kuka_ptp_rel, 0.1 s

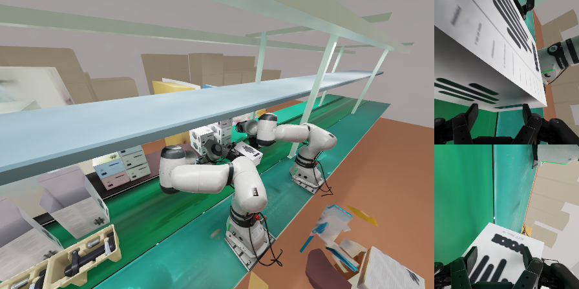R joints -115 -80 107 -115 71 45 53, 314 -186 84, -76 52 -39, -49 -7 87, 71. L joints -125 -84 111 -134 33 132 24, 298 -27 87, -57 -66 -49, -60 -7 79, 71. Camera -245 678 790, 67 -52 -53, -61 -79 1

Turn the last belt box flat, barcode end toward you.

R: PTP_REL {A1 1.34, A2 0.46, A3 0.84, A4 -0.89, A5 0.73, A6 -0.21, A7 1.33}
R: GRIP(70.2)
L: PTP_REL {A1 1.49, A2 1.13, A3 0.50, A4 -1.35, A5 -1.53, A6 -0.96, A7 1.15}
L: GRIP(70.2)
